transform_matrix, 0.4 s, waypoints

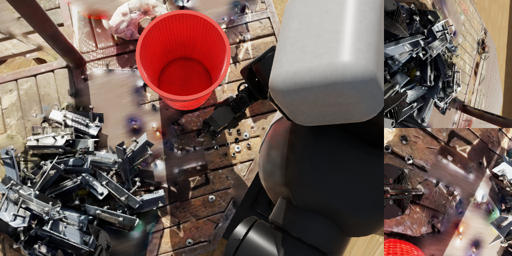R 220 6 15, 26 47 -84, 92 -37 8, 9. L 368 448 199, 76 -29 -58, -35 -94 2, 92. Camera 160 203 1162, 9 -16 -98, -86 -51 0
right matrix: 0.276 0.925 0.263 0.220 0.802 -0.372 0.467 0.006 0.529 0.082 -0.844 0.015; gripper: 0.009
left matrix: 0.552 -0.347 0.758 0.368 -0.191 -0.938 -0.290 0.448 0.812 0.015 -0.584 0.199; gripper: 0.092

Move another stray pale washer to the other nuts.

right matrix: 0.272 0.926 0.264 0.221 0.804 -0.369 0.467 0.008 0.529 0.085 -0.844 0.016; gripper: 0.025
